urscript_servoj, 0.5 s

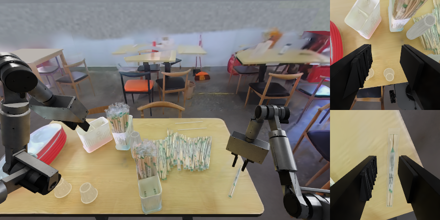R joints 144 -89 -57 -74 -9 118 28, 574 -341 45, 0 1 -100, -56 -83 0, 31. L joints 18 86 -86 -105 -21 140 -34, 582 318 281, 39 -7 -92, -17 -98 0, 42. Base. Camera 121 -2 660, 83 0 -56, -1 -100 -1
servoj([2.5130, -1.5532, -0.9988, -1.2889, -0.1593, 2.0560, 0.4803]) # right
rq_move(147) # right
servoj([0.3146, 1.5093, -1.5063, -1.8310, -0.3645, 2.4479, -0.5852]) # left
rq_move(108) # left
set_base([0.000, 0.000, 0.0000])

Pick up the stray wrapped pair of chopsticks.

servoj([2.4417, -1.5794, -0.9944, -1.3195, -0.1448, 2.0087, 0.4795]) # right
rq_move(149) # right
rq_move(112) # left
set_base([0.000, 0.000, -0.0002])
